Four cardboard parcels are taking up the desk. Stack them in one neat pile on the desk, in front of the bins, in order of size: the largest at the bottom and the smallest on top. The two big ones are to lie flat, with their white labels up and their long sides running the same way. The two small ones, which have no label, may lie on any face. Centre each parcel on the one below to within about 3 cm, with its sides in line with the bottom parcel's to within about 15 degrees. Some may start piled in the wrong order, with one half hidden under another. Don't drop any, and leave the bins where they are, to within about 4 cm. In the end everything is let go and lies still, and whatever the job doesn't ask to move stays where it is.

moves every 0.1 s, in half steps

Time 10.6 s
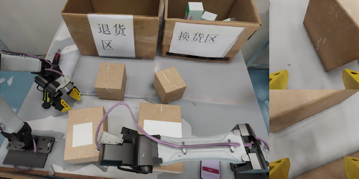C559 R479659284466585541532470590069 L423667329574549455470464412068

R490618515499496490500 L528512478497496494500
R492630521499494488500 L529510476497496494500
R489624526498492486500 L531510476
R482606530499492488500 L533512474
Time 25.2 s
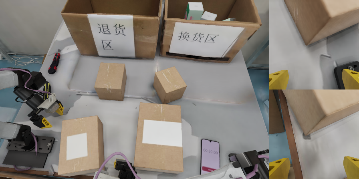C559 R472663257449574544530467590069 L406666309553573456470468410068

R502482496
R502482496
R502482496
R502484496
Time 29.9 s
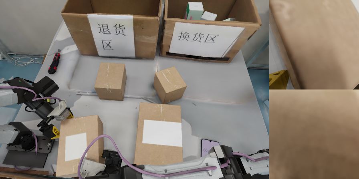C559 R460667266448576539525469592069 L422661297559566453474461412068

R486372570514528549500 L554422481479506480500
R509364571516532546500 L575404487479510476500
R499376575516532546500 L565418488481508474500
R507372576516534546500 L574412493480510472500
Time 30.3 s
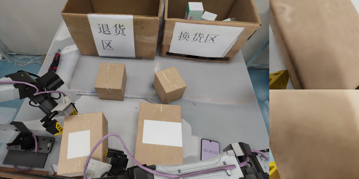C559 R465657265445573541529470591069 L429654298558563449470459414068

R517374576516536546500 L588408495482512470500
R536368578518540546500 L611392503486516465500
R520380578517536542500 L592408497486512465500
R523382576519536544500 L594408493484514466500
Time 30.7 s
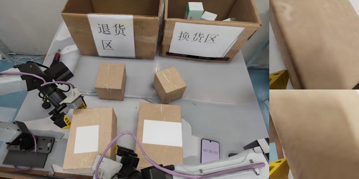C559 R473648266444570545535471589069 L439646301558561446464459416068

R532386577519536544500 L600408492484514468500
R546392577521536544500 L616406494484516466500
R547390575521534544500 L616406490483516464500
R529402571521532544500 L593418483484514466500
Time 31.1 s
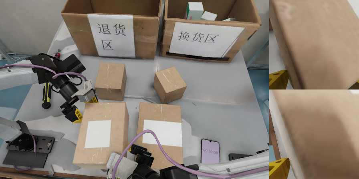C559 R484639267442565549540470587069 L453639304558556442459459419068

R528416567521532542500 L592426481486514467500
R536426566521532540500 L598432480486514467500
R550432566523530540500 L610434480488516467500
R556430566525528537500 L616434478488516465500
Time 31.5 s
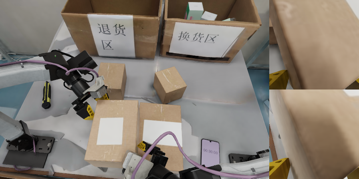C559 R494636268439560552543470585069 L464637305559554439456458421068

R558432563527526537500 L616434474488516465500
R560436559526526535500 L613436472488518465500
R564442559528526535500 L615438470488518465500
R566448558528526535500 L617440468488518465500
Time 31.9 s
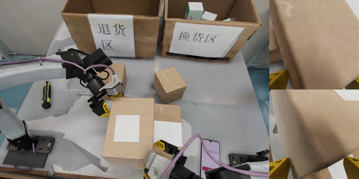C559 R507634268435552555546468583069 L478636307559551437453458422068

R567454556526526533500 L616444464488518465500
R569458556526526533500 L616446462489518463500
R569464554524526531500 L612450458489518463500
R567472552524524531500 L610452456491520463500
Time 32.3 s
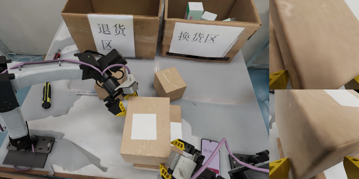C559 R519634270431545557547467582069 L492639308561547436452458423068

R558480549522524528500 L599456454492520465500
R552488546519524526500 L589458453492520465500
R538494544517524522500 L572466447492520467500
R531498543517524520500 L562472446492520467500
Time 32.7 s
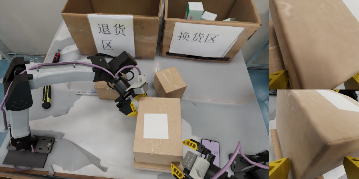C559 R527636270429538559549468581069 L501642310562544435450458424068

R521506542516524516500 L550484444494520470500
R517516540515522510500 L541500441493520477500
R511524539517522506500 L533510440494520481500
R509530539516520502500 L529518438496520482500
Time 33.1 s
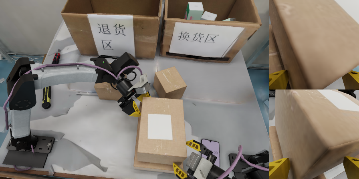C559 R529639271428534560551468580069 L503643310563540434447460425068

R505530540514520500500 L523522437496518486500
R505528540514520498500 L521526437497518488500
R506530535511516495500 L518534447497512494500
R508532533511514493500 L515540458498508500500
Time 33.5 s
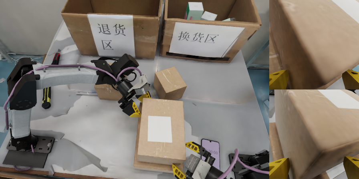C559 R530643270428534561551467579070 L504644310564537433444462426068

R508530529509510491500 L511532476502502504500
R505522524505508491500 L510522497507496507500
R510514519503508492500 L501520508507494509500
R518508514505510489500 L492518521505494511500
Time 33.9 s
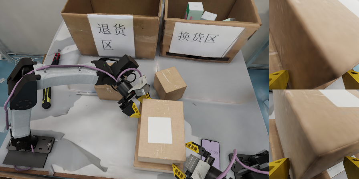C559 R530644270429535561551466579070 L503645310563539433446461426068

R532502500506508487500 L482512530503496512500
R541498489510508485500 L478506535503498510500
R539500487510508487500 L484502534505498505500
R523500491507506491500 L497496529506498497500
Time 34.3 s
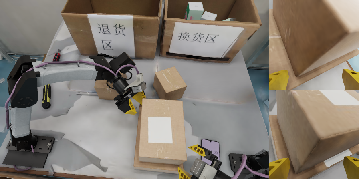C559 R534642268431537562550464578070 L498647314561543433451455426068

R512502499505504495500 L511494521507498493500
R500490496501504506500 L523472519514500482500
R491474491496502517500 L531450522519500472500
R489476495496504517500 L529454523519500472500
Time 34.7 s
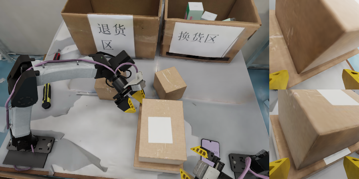C559 R535641266430536562551465579070 L498646315562543434450456425068

R490482497497504512500 L525462519517500476500
R492492501501504506500 L522464515515500478500
R494496501 L522464513514500480500
R494498501 L522464513514500480500
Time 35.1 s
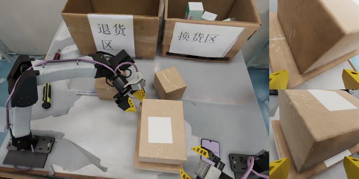C559 R534639266429535561553468579070 L498645315562543434449458425068

R494498501 L522464513514500480500
R494498501 L522466513512500480500
R494498501 L522466511512498480500
R494498501 L522466511512498482500
R494500501 L520468512512498482500
R496502500 L518468512510498485500
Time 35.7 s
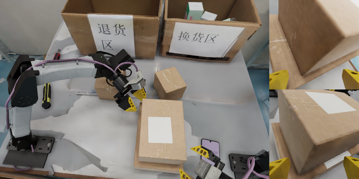C559 R534638266429533562554469578070 L499645316563542435449459424068

R498504500 L517468510510498485500
R498504500 L517468510510498485500
R498504500 L518468512510498485500
R498506500 L517468510510498485500
R498506500 L517468510510498485500
R498506500 L517468510510498485500
R500506500 L517468510510498485500
R500506500 L518468512510498485500
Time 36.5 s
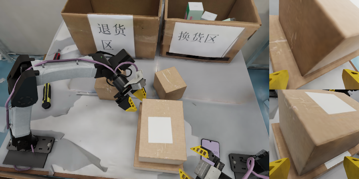C559 R534638266429533562554469578070 L499645316563542435449460424068

R500504500 L515470510510500485500
R500504500 L513472508508500487500
R500504500 L511474507509500489500
R500504500 L511474507509500489500
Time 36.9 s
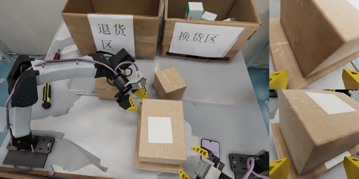C559 R534638266429533562554469578070 L500644316564542435448461424068

R500504500 L511474507509500489500
L511476507509500489500
L511476507509500489500
L509476507509500489500
L511476507509500489500
L511476507509500489500
L511476507509500489500
L511476507509500489500
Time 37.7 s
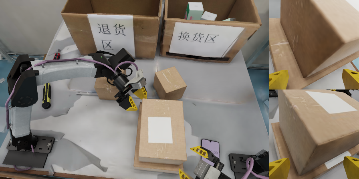C559 R534639266429533563554468578070 L500644316564542435448461424068

L511476507509500489500
L509480505507500491500
L504484503505500493500
L502490502
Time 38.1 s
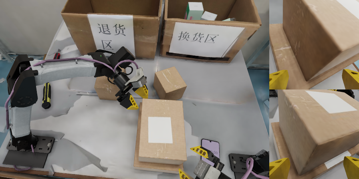C559 R534639266430533563554468578070 L501642317565541436447465423068

L500492500
L500494500
L500494500
L500494500
L500494500
L500496500
R511506495500500496487 L489496505504500500488
R525512491499500490487 L475496513506500501488
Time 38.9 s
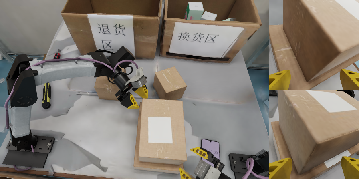C559 R534639266430534562553467578060 L501642317566541436446466423059

R529494490492498483493 L462500523511500507493
R528474495485498480500 L454504532516498512500
R514448496477496481500 L448506539520500512500
R505436495474492481500 L444504539524502511500
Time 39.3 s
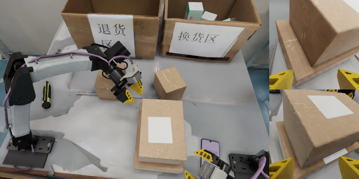C559 R535631263431542559551470581057 L495641323565546440447471420056

R503446496474490481500 L448504533521504509500
R489458507474488481500 L444500535521504508500
R473468513472484481500 L442498539521504508500
R462468517470482484500 L443496541521504508500
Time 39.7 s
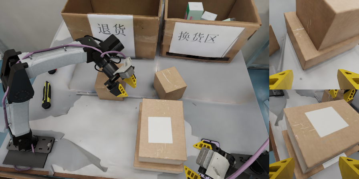C559 R533622266432551553550479584057 L490640330565552444447478418056

R450474522470480488500 L445496541521502508500
R447486527473480491500 L446498537519502508500
R444492535473480493500 L446500535517502508500
R454494518479480496500 L459502523513504506500
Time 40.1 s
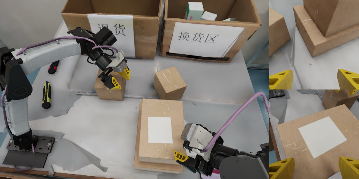C559 R525617275434560546549488586057 L483638338565558451447488416056

R454494522478482499500 L459502525513502506500
R456500534477484497500 L457504525513504506500
R453502548475486495500 L454502532513502506500
R452506556475488495500 L452502536513502506500
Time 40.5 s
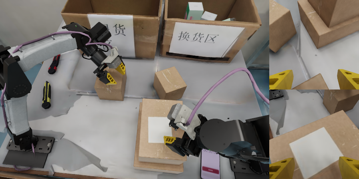C559 R518616286436566539549497587057 L477637345566561456447496415056

R454508550475484495500 L452508534513502508500
R453510548475484497500 L452514532511502509500
R454512550475484497500 L452520532509502511500
R451514548475484497500 L452524534509502511500
